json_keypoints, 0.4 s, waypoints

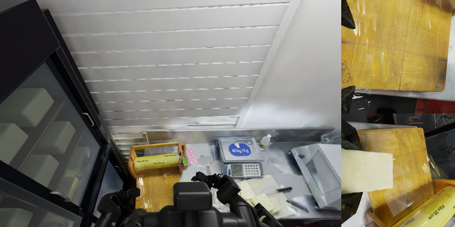R 285 -49 203, 12 65 -76, 98 -17 1, 64. L 210 311 112, 11 -44 -89, -97 -23 -1, 95. Camera -115 61 1396, 68 2 -73, 0 -100 -2
{"right": {"points": [271.0, -126.2, 294.0, 243.8, -41.5, 203.2, 326.5, -56.0, 203.6]}, "left": {"points": [196.5, 362.9, 219.3, 154.3, 297.6, 111.4, 265.9, 323.8, 112.9]}}

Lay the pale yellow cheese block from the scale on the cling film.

{"right": {"points": [267.7, -18.1, 220.7, 237.2, 67.5, 135.0, 305.8, 59.9, 130.9]}, "left": {"points": [196.8, 362.9, 219.4, 154.6, 297.6, 111.5, 266.2, 323.7, 113.0]}}
